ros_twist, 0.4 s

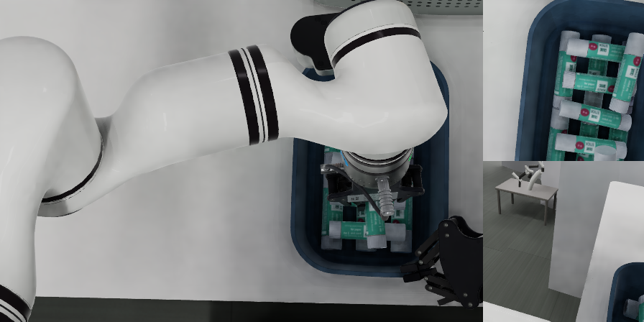R 175 -82 64, -15 81 -57, 95 28 14, 3. L 245 -40 102, -13 -3 -99, 7 -100 2, 18. Camera 140 -2 903, 18 12 -98, 2 -99 -12

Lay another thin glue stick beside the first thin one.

right_twist: {linear: {x: 0.000, y: 0.000, z: 0.000}, angular: {x: 0.00, y: 0.00, z: 0.00}}
right_gripper: {position: 0.000}
left_twist: {linear: {x: 0.034, y: 0.140, z: 0.008}, angular: {x: -0.01, y: 0.00, z: -0.03}}
left_gripper: {position: 0.000}
